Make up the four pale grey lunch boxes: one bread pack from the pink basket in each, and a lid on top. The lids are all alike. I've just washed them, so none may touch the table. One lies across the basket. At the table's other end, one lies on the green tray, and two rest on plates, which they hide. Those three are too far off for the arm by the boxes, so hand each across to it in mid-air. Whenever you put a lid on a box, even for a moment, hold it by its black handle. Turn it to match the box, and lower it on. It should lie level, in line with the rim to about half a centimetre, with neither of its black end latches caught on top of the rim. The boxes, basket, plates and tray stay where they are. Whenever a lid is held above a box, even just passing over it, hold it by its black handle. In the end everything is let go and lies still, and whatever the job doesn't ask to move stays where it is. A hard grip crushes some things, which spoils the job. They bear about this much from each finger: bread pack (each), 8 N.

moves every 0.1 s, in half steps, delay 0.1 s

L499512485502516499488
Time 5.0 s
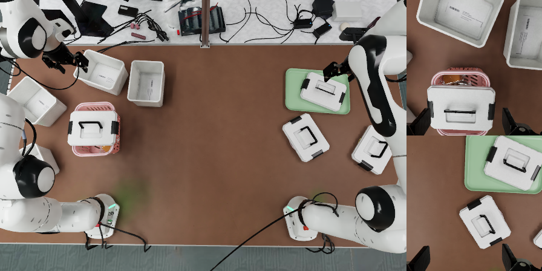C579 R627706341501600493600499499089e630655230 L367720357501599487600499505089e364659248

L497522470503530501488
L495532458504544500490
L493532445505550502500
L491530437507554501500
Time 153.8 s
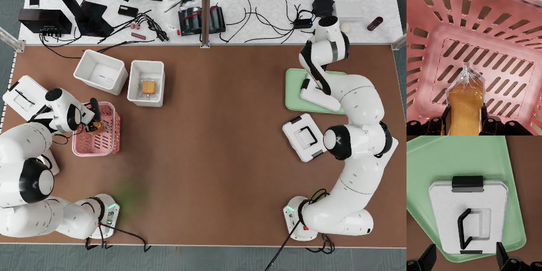C579 R657780386537591483540500592077e633695281 L351804320504599487531486406039e365657243

L496396500
L496396502
L495398503
L493400504
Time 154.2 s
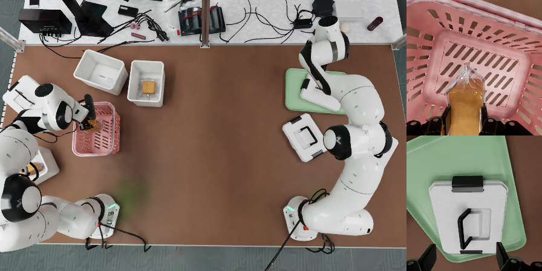C579 R657780386537591483540500592077e633695281 L352788319505599487531486406039e360653230

L493402504
L493402504
L494402505
L494402505
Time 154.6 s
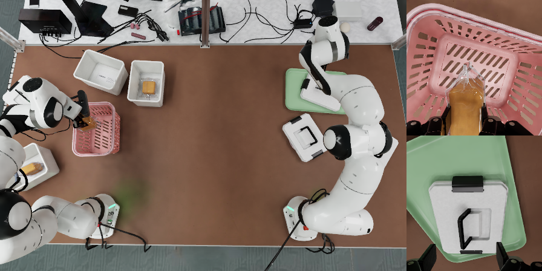C579 R657780386537591483540500592077e633695281 L352775319505599487531486406039e357652221

L495430507
L493456508
L493482508500496504500
L493494508498496505500
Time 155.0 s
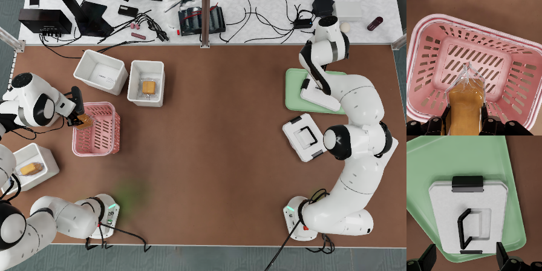C579 R657780386537591483540500592077e633695281 L352765318506599488531487406039e355651215

L494498510498496505500
L494498510498496505500
L494498510
L494498510
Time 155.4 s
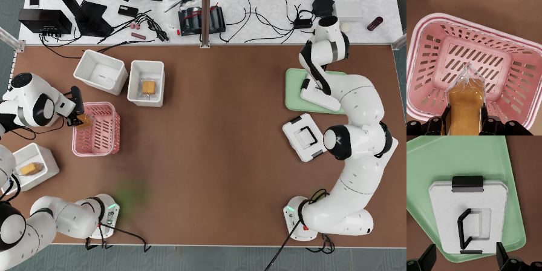C579 R657780386537591483540500592077e633695281 L352764318505599488532487406039e355651215

L495500509
L496502506
L497504504
hold
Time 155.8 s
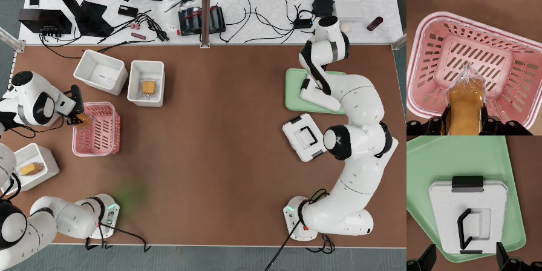C579 R657780386537591483540500592077e633695281 L351764320504599487533487406039e356651216

hold
hold
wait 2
R508522494 L503486521502492499500
R516546488 L504476545504482500500
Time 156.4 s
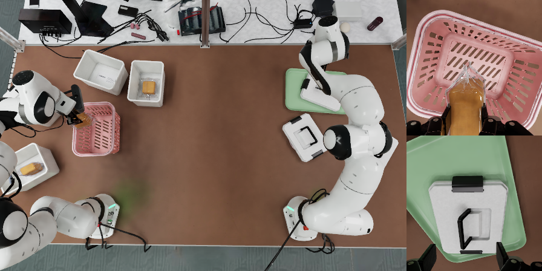C579 R657781386537591483540500592077e633695281 L351764320503599487533487407039e356651217

R527572482 L507470568504474500500
R532588475503500501500 L510472584504470498500
R536592469 L513480594502470499500
R536590464 L513488598500470500500
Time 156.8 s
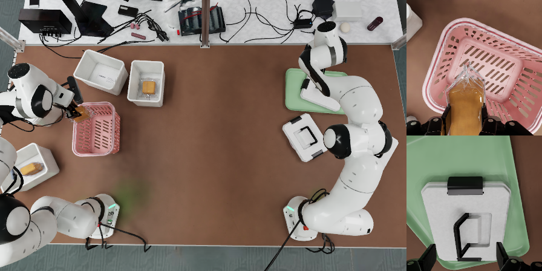C579 R661790386537591484539500592077e634696282 L351759328503600491544490411039e357652221

R533582463 L512496601500470500500
R530578465 L511502604499472498500
R527574469 L510504606501472497500
R524570472 L509506607502470499500
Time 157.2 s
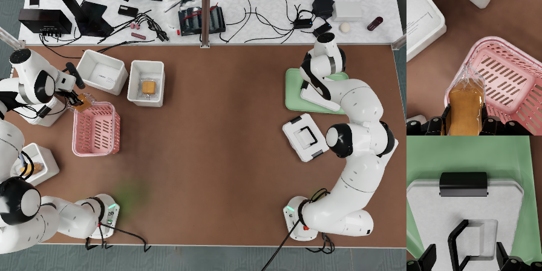C579 R666803382537591484539500592077e637698282 L352757342504600493556492417039e361653232

R516548479 L509504607502470499500
R507526483 L510504606502470499500
R503508487 L510502606502470499500
R499500489 L509502607502468499500
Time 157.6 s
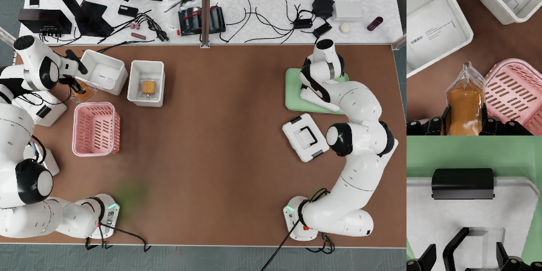C579 R669811381537591484539500592077e638700283 L353758356503600495567494426039e365657244

R499498489 L509502607502470499500
R498498487 L508502610502470499500
R498498487 L508504610503472501500
R498496487 L509506612503472501500
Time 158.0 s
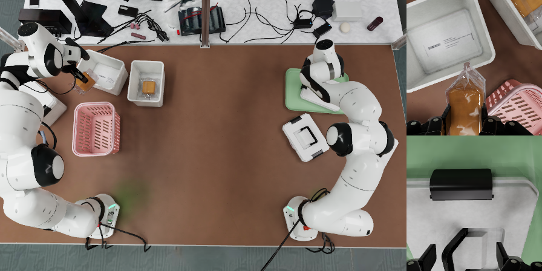C579 R669811381537591485540499592077e639699283 L353758369503600496577495436039e368663255

R497492490 L509512612503472501500
R496492493 L509516614503470501500
R496494496 L509526612503468501500
L509534609503466501500
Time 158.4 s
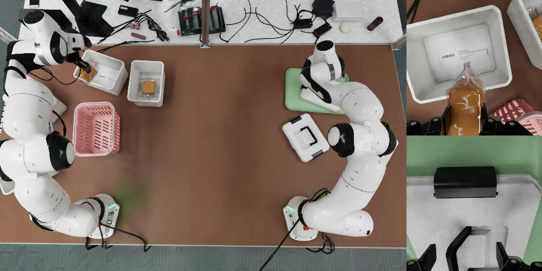C579 R669811379537592485540499592077e639698282 L354760383501600497585498448039e370672267

L508550597503468501500
R501504502 L508562588504470500500
R502504504 L508576565504478500500
R502502504 L508582547504488498500
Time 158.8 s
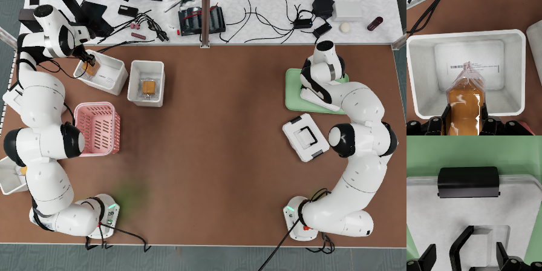C579 R668810379537592485540499592077e639697282 L354768394500600497592499462039e371683277

R502502504 L507584537505494497500
R502502504 L508584530507496496500
R502502504 L506582526507496496500
R500502504 L508584521507498496500
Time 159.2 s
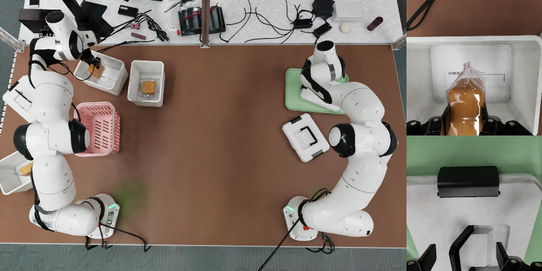C579 R669810379537592485540499592077e639697282 L354782396499600496594500465039e371691282

R500502504 L508586516507498496500
R500502504 L507582514507498496500
R500502504 L506560513507498496500
R500502504 L506548513506498495500
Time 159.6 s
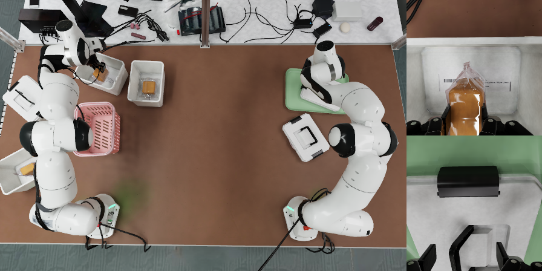C579 R669810379537592485540499592077e639697282 L354795397498600496594500465039e371696285

R500502504 L506538513508498494500
R500502504 L506534513509498496500
R500502504 L505526511507498496500
R500502504 L507524510507498496500
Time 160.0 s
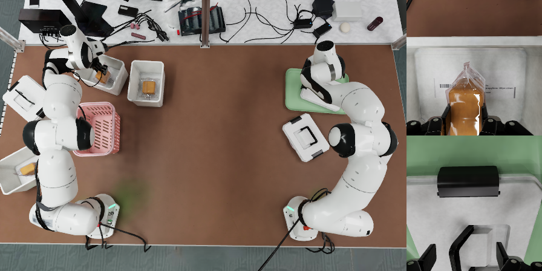C579 R669810379537592485540499592077e639697282 L354802397499600496594500465039e371699286

R500502504 L507518510507498496500
L507518510507498496500
L507518510506498495500
L507518510506498495500
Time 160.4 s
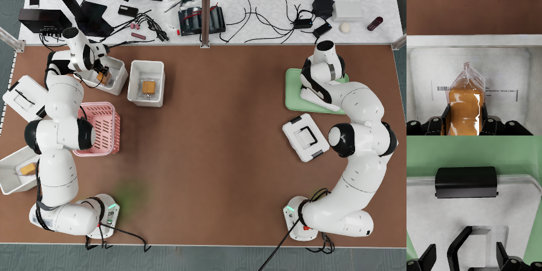C579 R669811379537592485540499592077e639698282 L355806397498600496594500465039e371700287

L505518511507498496500
L504512512507500496500
L506506513507500496500
L505502511507500496500
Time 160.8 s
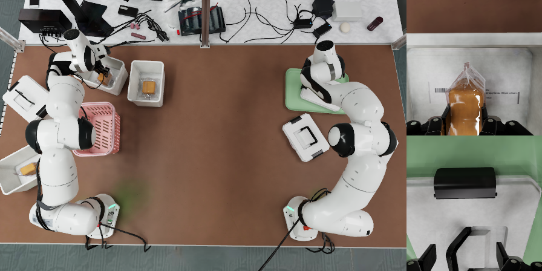C579 R669811380537592485540499592077e639698282 L355808397499600496594500465039e371701287

L505502511507500496500
L505502511507500496500
L505502511507500496500
L505502506504500496500
L504502503
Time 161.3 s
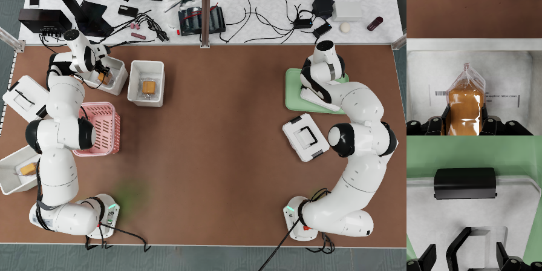C579 R669811380537592485540499592077e639698282 L355808398499600498594500466039e371701287

hold
hold
R501500497
R501500497
